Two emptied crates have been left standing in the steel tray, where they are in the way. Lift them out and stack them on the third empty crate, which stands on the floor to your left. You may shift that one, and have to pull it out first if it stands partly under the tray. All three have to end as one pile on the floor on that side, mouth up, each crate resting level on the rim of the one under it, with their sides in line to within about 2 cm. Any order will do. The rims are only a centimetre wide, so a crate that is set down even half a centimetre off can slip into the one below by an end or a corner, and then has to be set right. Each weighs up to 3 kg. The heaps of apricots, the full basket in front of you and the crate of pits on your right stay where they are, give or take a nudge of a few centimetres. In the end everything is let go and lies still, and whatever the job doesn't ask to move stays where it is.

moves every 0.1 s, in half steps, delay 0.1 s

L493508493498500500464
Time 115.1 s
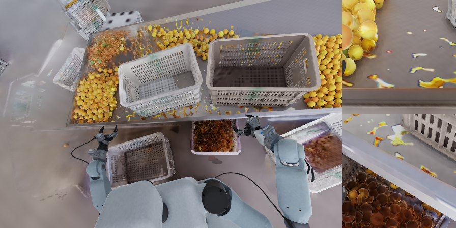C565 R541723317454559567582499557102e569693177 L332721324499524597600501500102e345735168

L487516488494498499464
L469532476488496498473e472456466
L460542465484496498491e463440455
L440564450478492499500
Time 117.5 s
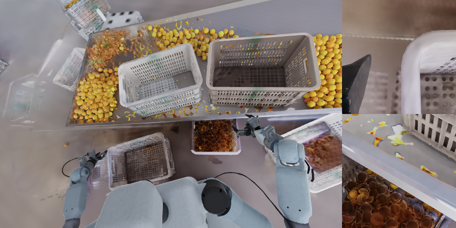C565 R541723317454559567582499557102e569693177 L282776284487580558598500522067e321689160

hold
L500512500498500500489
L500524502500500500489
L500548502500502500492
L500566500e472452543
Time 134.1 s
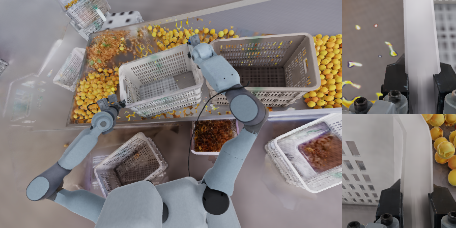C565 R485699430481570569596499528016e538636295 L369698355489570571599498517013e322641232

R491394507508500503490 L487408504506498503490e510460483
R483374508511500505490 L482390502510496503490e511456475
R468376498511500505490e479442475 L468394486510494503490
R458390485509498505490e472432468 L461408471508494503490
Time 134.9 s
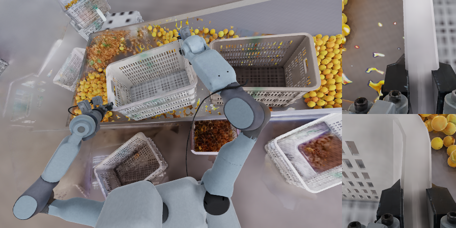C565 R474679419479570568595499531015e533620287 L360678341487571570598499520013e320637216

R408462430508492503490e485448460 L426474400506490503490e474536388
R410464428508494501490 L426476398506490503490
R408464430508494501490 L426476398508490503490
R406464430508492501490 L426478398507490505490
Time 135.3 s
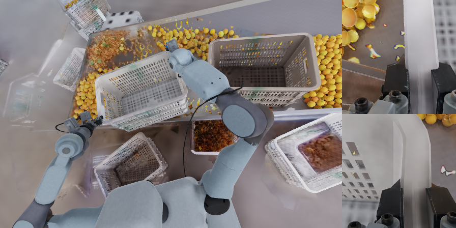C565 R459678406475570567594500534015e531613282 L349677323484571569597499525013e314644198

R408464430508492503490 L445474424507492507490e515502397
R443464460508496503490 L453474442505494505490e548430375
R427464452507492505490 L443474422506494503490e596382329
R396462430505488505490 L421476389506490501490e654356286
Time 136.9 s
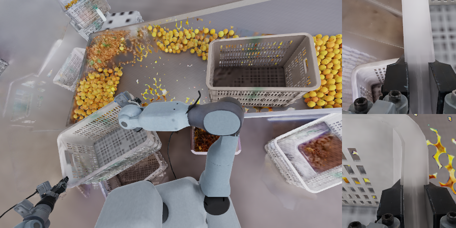C565 R397679345463570561584498554015e515612287 L307679240470570564590499544013e390626125

R415480411503488504490e445530535 L447484376505486505490
R416484413503488504490e439532533 L449490381503486504490
R418488417503490506490 L450490385505486505490e553494509
R428498428503492506490 L456502402505488507490e546478518
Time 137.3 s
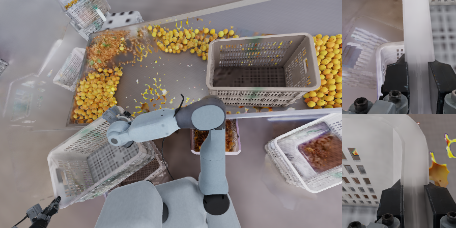C565 R380681325457570558580498561015e502618294 L299681213464570562586498552013e404630122

R439510438503492504490e444536525 L463518413501490504490
R457536454502494502490e453558538 L474540436499492504490
R467560461498494504490 L474550448501492504490
R478564481 L481562471503496504490e499508496
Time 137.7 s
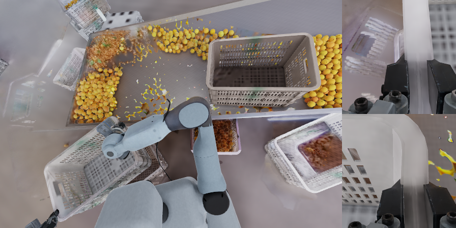C565 R370688314454569556577499564015e491624298 L295689198461570560583498556013e408629123

R488566497e478560529 L485574490e491506495
R496580501e480570534 L490586497
R496584501 L492590497
R496572503 L490578499
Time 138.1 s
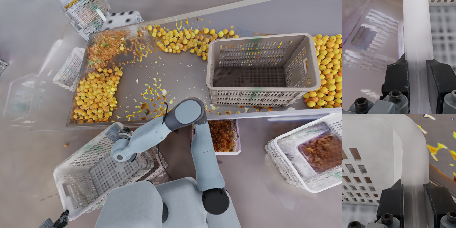C565 R369706311453569555576499565015e486635304 L294707196460569560583498556013e406633121

R495564505 L490570501
R493548505e486544514 L490554499
R493536507e488542513 L488542498
R493518507 L488522500
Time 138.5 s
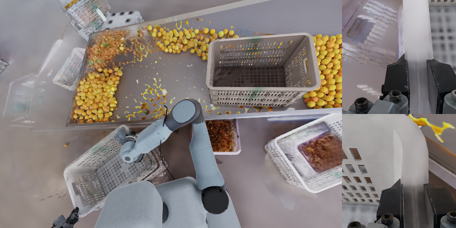C565 R369721311453569555576499565015e483643306 L294721196461570560582498557013e403639118

R493506507 L486510500501498506490
R491490507 L486496500501498506490e496494501
R491482507 L486490500e496490503
R491482505 L486490498
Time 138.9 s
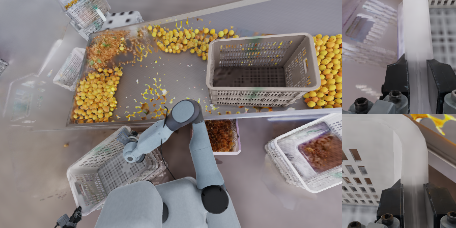C565 R369726311453569555576500565015e483647308 L294726196460569560582498557013e401640117

R491482505 L486490498
R491482505 L486490498
R491480505 L486490498
R491480505 L488490497
R491480505 L488490497
R489480507 L486488498
R487478506 L482486500
R483476508502502502490 L477482503
R481474510 L475478503498500504490
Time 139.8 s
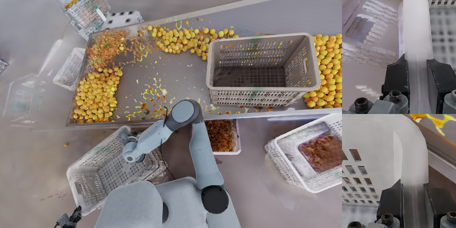C565 R369726312454570555576499565015e482647307 L294726196460569560582498557013e400639117

R483478508 L478482501e485486506
R485482508503500504490 L482490502
R487486506503500504490 L486498500
R489490507503500504490e501516504 L488502498
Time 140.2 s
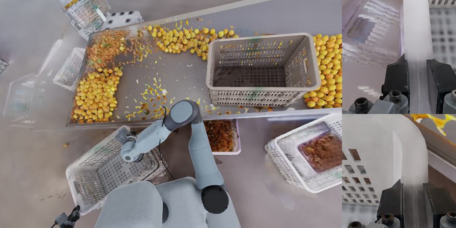C565 R368726312455570555576499564015e481647307 L292725197460570560583499556013e398638118

R491490507e501516504 L488498498
R493492505 L490496499
R496492503 L490496497
R496492503 L490496497e496492503
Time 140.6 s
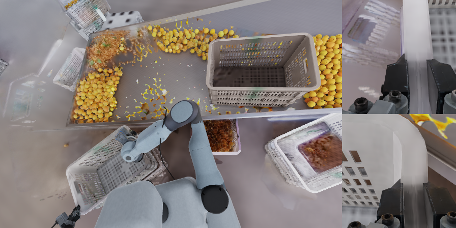C565 R367726313454569555576499564015e481649308 L292726197460569560583499556013e397638118

R496492503 L490496497e496492503
R496492503 L490496497
R496492501 L492496497
R498492502 L492496497
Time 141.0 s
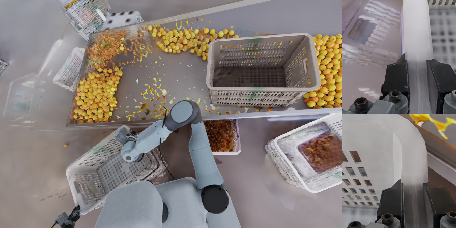C565 R367726313454569555576500564015e481649308 L291726197460569560583499556013e397637118

R498492502 L492496497
R498492502 L492496497
R498494502502500502537 L492496497500498502539
R498494502502500502537 L492496497500498502539
R504508497498500498531 L496498498500500500532
R507518493497500496511 L504502501500502498513
R505514495
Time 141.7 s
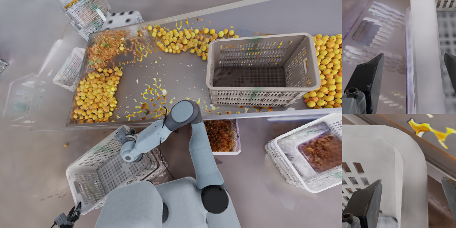C565 R366724314452567557577500564050e481649308 L290725197459569560582500557048e397637118

R502508496 L502502502
R501506496 L502502502
hold
hold
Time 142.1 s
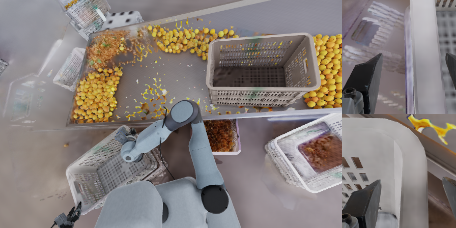C565 R366725313453568556576500564050e481649308 L290725197459569560582500557049e397637118

hold
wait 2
R500490500 L500490500
R500478500 L500480500
R500450502 L498454500
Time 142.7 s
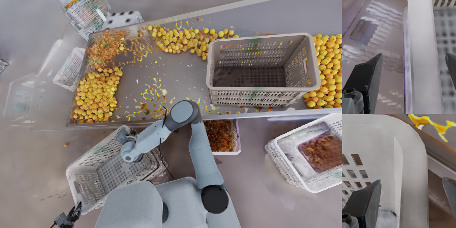C565 R367725313453569556577500564050e481649308 L290725197460569560583499556049e397637118

R499430506 L498434498
R506412517 L499418506
R515404528504498502500 L500414516500502502500
R532408550505494505500 L506422535501506504500
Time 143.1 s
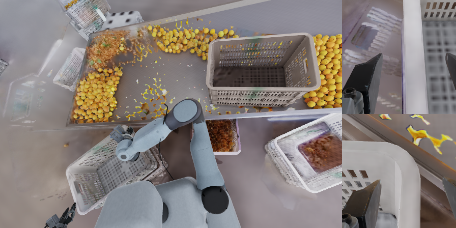C565 R367714313453569555576499565050e484644307 L291714198460569560582499557049e400632121

R543420562505492505500 L506434547501508504500
R560436582505490505500 L514452566502512502516
R567446591507486505500 L516464579502514502516
R580454603507488505460e628518490 L519474587504514502512
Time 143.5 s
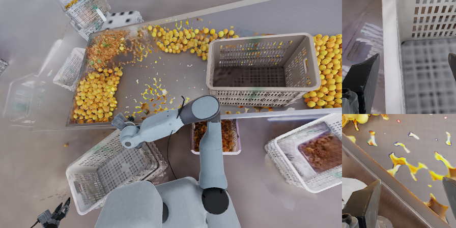C565 R377697328447565554571499571050e505640306 L292700209462567564586500551058e400627123

R580460601506488503460 L521476587504514502500
R580460601505488505460 L523476588504516501500
R581458607505490505480 L521476587504516501500
R581460607505490505494e584488460 L519476587504514502500e457478519
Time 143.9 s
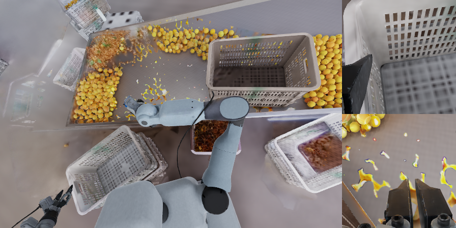C565 R392689347440561551563496578003e528643303 L296694226468565569591499542065e392626124

R581458609507488505500e570478458 L521476587504514502500e457474523
R587456612508490503500 L521476587502516502500
R589458612506492503500 L519476587502516502500
R592460602505494505500 L518476583504514502500
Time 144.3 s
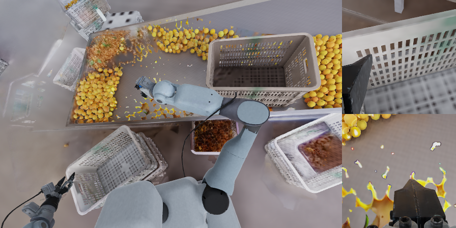C565 R405682365434558548555494583000e540642297 L299690241474563573594499534065e384622128

R599466595503496504500e532476468 L518478581504512502500
R608476574e535466460 L518480579504510502500e456476533
R621478564502506500500 L518482577502510502500e457474537
R631488545500510500500 L519486573502508502500
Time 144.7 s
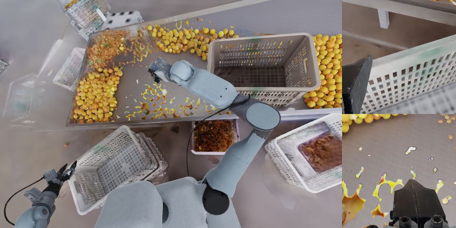C565 R426676383430556546551494586000e549640290 L303686260480561577597499525065e372619133

R634496527498512500500 L521486573502508500500
R635498517496514499500e553490444 L521488571502508500500
R633498515496512499500e548486442 L519488571502506500500
R635498513496512498500 L521488571504506501500
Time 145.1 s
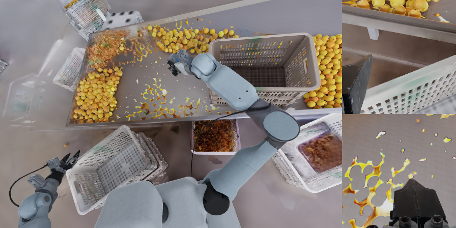C565 R453676388435557550558495581000e559641280 L307683274484560579598499520065e363617140

R641500518496514498500 L521490571504508502500
R637498515496514499500 L521488571502508502500e458488543
R637498515496514499500e530500455 L521486571502506500500e460486547
R637498515496514499500e523494459 L519486571504506501500
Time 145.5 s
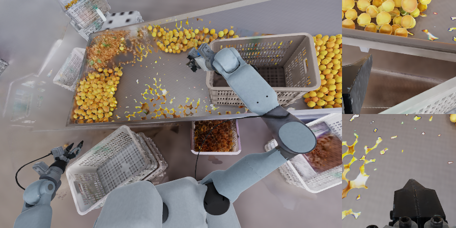C565 R479676390440560553564497576000e567643271 L311682289487558580599499516065e354616147

R641498518496514498500 L519490571504508501500
R637500517496514499500 L519488571502508500500
R633498517496514499500 L519486569502506500500
R613498512496512499500e506490481 L515488556504504502500
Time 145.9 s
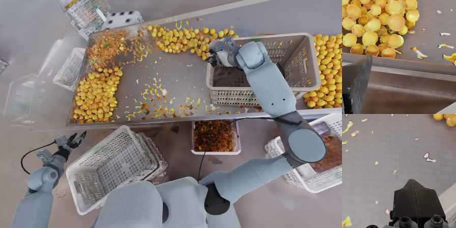C565 R506677393445563556571498571000e571643265 L315680303491557582599499511065e346615156

R595496512498512500500e502482484 L512492546502504502500
R565498508498508500500 L510494534
R544498506 L505494523502502500500
R520498503 L503498510
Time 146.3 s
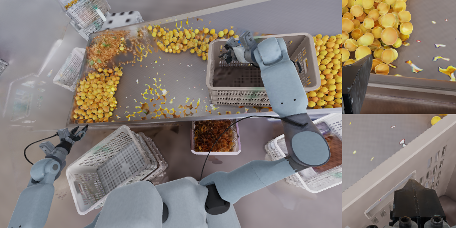C565 R522677395449564558575500566000e572642262 L317678310493556582600500509065e341615163

R508496503e497488496 L499498504
Re497488496
hold
hold
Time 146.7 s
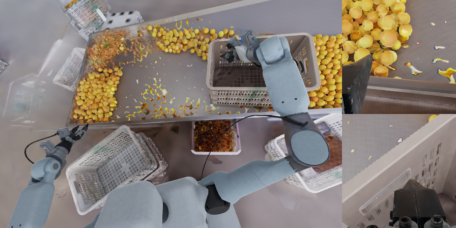C565 R524677395449564558575500566000e572640262 L317678312493556583600500508065e341615164

hold
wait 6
R500512500
R498522500
R492550499
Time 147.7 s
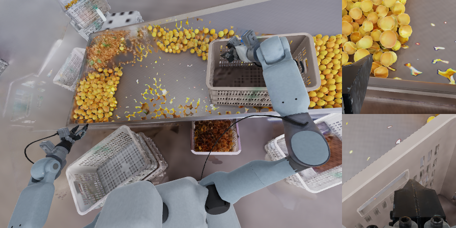C565 R524677396449563558575499566000e572640262 L317678312493556583600500508065e341615164

R488570498e502504496
R482588498e502504498
R482596498
R472582496
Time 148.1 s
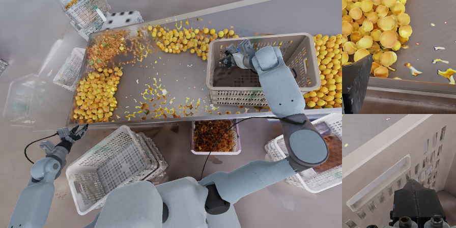C565 R522690396449563559575499566000e572642262 L317678312493556583600500508065e341615164

R468568498
R456536500
R449520502e482478516
R441504503e478470515
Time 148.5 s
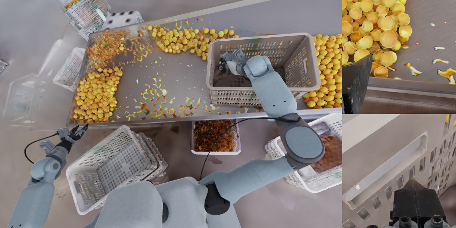C565 R516701397449563558576500565000e572644264 L317678312493556583600500508065e341615164

R443506501
R440504496
R427502491
R415500485498492502500
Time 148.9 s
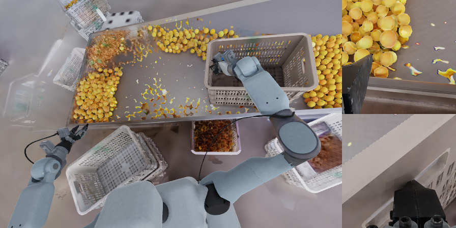C565 R507702398451564559577499564000e568639267 L317678312493556583600500508065e341615164

R415502485498492500500e473472519
R419502488e471470519
R421502486
R421502486500494502500
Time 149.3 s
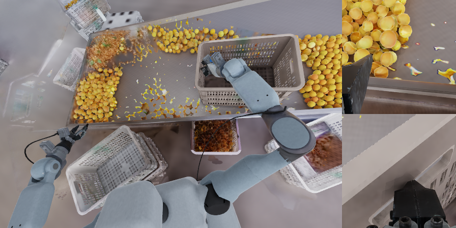C565 R493702397450564558575499566000e564635271 L317678312493556583600500508065e341615164

R419502486500492502500
R417502485500494502500
R417502485498494502500
R417502485498494500500e463474523
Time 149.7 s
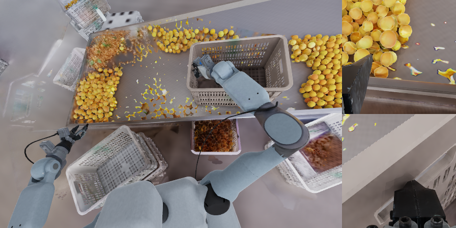C565 R480702397449564558574499567000e560632274 L317678312493556583600500508065e341615164

R419502486500494500500e461474523
R421502486500494500500
R425504486
R421502486498494502500
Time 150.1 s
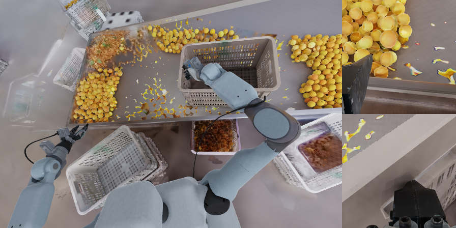C565 R469702396448564557573499568000e554628278 L317678312493556583600500508065e341615164

R419502484498494502500
R421502486500494502500
R421500486500494500500
R419502486498494500500
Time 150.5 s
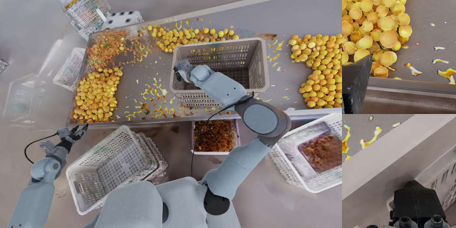C565 R456702395447564556572499569000e547626283 L317678312493556583600500508065e341615164

R419500486498494502500
R423500486
R425500488
R423500488500494500500
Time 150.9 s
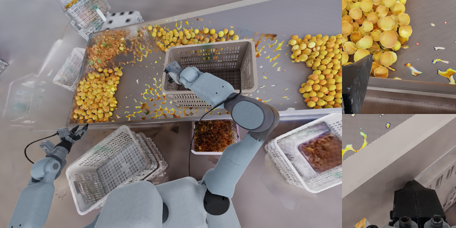C565 R441702393446564555571499571000e539625287 L317678312493556583600500508065e341615164

R421500488500494500500
R423500488
R423500488500494502500
R421500486500494502500
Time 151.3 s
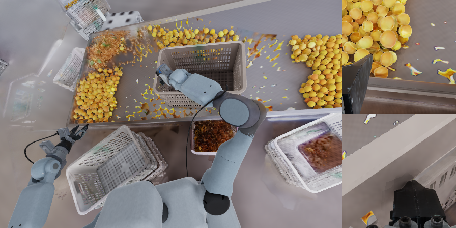C565 R427702393445564554570499572000e530623291 L317678312493556583600500508065e341615164

R423500488
R423498488498494502500
R423498486498494502500
R425500488
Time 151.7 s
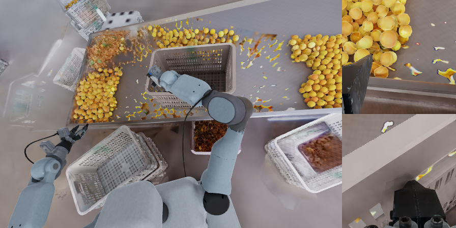C565 R414702392444564553568499573000e521623295 L317678312493556583600500508065e341615164

R423500488500496500500
R423500486
R423500486500494502500
R431500487
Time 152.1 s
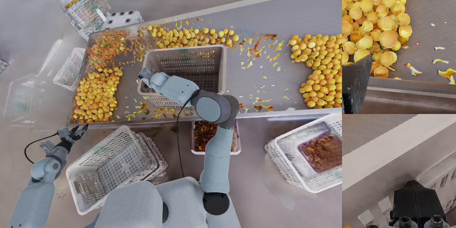C565 R401702391444564552567499574000e511624298 L317678312493556583600500508065e341615164

R439502488
R455500490
R467500490
R481500492e497512508
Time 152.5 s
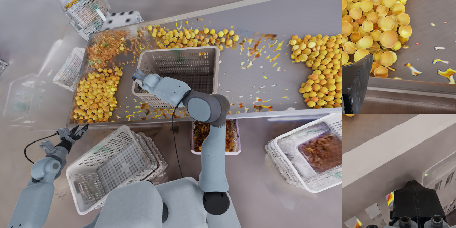C565 R392702390443564552566499575000e505625299 L317678312493556583600500508065e341615164

R487502492e501512506
R489502493
R491502493
R493502493
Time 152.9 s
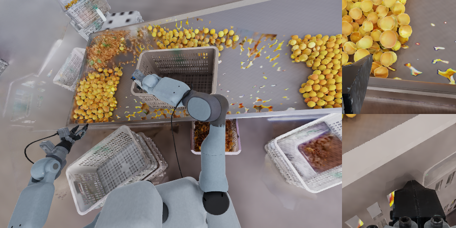C565 R391702390443564552566499575000e505626300 L317678312493556583600500508065e341615164

R493502493
R493500493
R493500493
R495500495
R495500495
R496500498
R496500498
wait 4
R508498497
R517494496
R533478498
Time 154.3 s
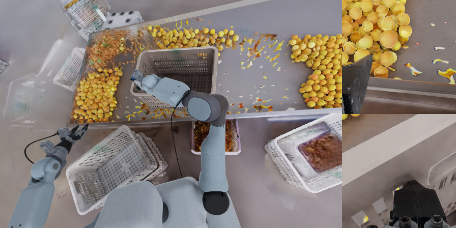C565 R390702388442564550565500576000e505626300 L317678312493556583600500508065e341615164

R550464504
R562442502
R569430499
R574416501 L506500503
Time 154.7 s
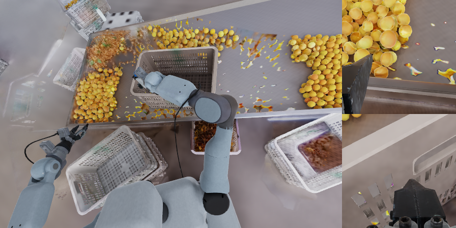C565 R398693386441564550565500576000e513622296 L317678312493556583600500508065e341615164

R578414504502506498500 L509500507
R591428512502514500540 L522502517500502500500
R599442515502518500540e551464450 L533504524500504500500
R620470521502522498540e555470449 L550506537498506498500
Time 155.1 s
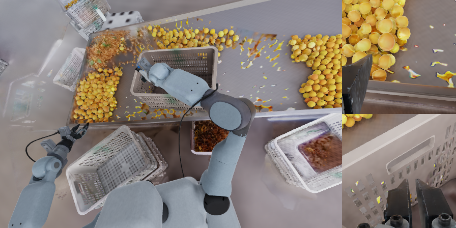C565 R412678386443563553569500573017e524616288 L319678314493555583600500508065e340615166

R632482525504526499539 L559506544498508498500
R642498528504532501526 L564504549500508500500
R640504524504532501515 L564504550500506500500
R638504522502532500500 L570508553498508500500
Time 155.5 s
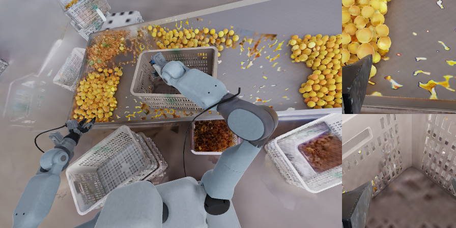C565 R437674391454561564581499559064e535613279 L330678323497555583600499504065e338613174

R640504524502532500500e554502458 L572506553498508502500
R640506524504532501500e549504460 L573504558500508502500
R642508524504532501500 L579504562500510502500e501484573
R642512524502532502500 L584506569500510500500e504484583
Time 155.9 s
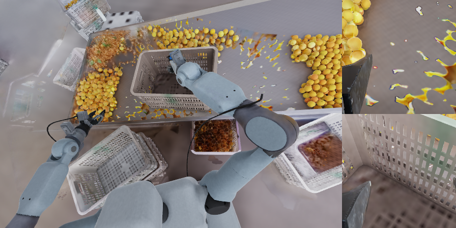C565 R460674395467560573591498542066e545614273 L342678333501555583600499499065e338609184

R640512524502532502500 L589504574500510500500
R640516524504532501500 L593506576500510502500
R640516522504532501500 L595506577500510500500
R638518522502532500500 L593506576498510500500
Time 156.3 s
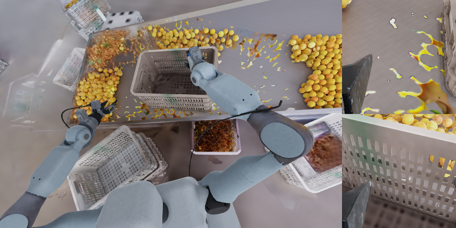C565 R490676400485557581598499519066e554618267 L362679349507555583600499492065e342605204

R634514521502530502500 L589504576498510502500
R617512519502526502500 L577502564500508502500e521504575
R601510517502524500500 L562502552502506500500e512510562
R571506511502516500500 L542504536
